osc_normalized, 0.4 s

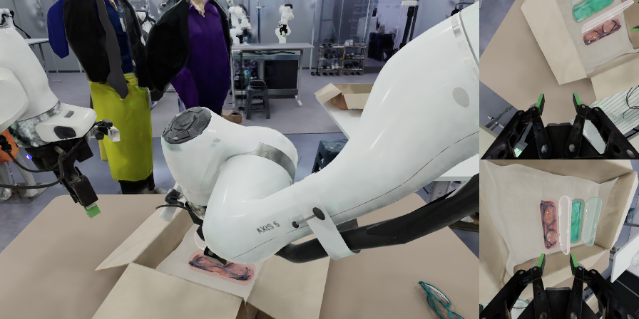R 413 13 120, 39 -15 -91, 84 -35 42, 57. L 427 313 206, 18 -11 -98, -68 -73 -4, 68. Camera -99 -18 565, 90 3 -44, 3 -100 -2

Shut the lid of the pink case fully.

[-0.026, -0.282, 0.143, 0.125, 0.126, -0.206, -0.34, 0.079, -0.327, -0.085, 0.094, 0.022, -0.361, -0.27]
